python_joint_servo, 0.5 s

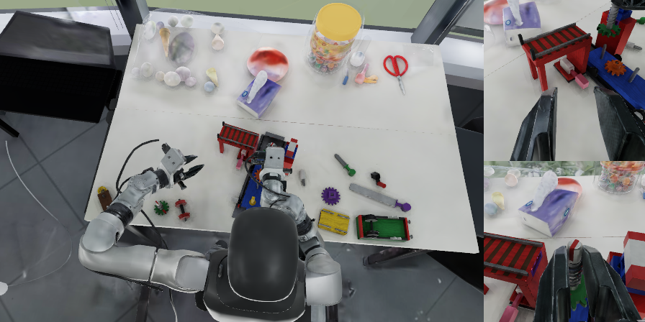R joints -41 -6 26 -26 49 54 -65, 364 -26 153, 96 3 -27, 3 -100 0, 10. L joints -17 106 -38 -15 -85 -16 -29, 295 177 159, 63 -68 -38, -74 -67 0, 28. Camera -41 37 993, 39 2 -92, 9 -100 2
right.servo_j([-0.713, -0.099, 0.447, -0.457, 0.849, 0.950, -1.137])
right.gripper.move(0.010)
left.servo_j([-0.304, 1.847, -0.659, -0.262, -1.477, -0.283, -0.504])
left.gripper.move(0.028)

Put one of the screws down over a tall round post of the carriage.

right.servo_j([-0.650, -0.102, 0.549, -0.430, 0.748, 0.832, -1.104])
right.gripper.move(0.000)
left.gripper.move(0.029)
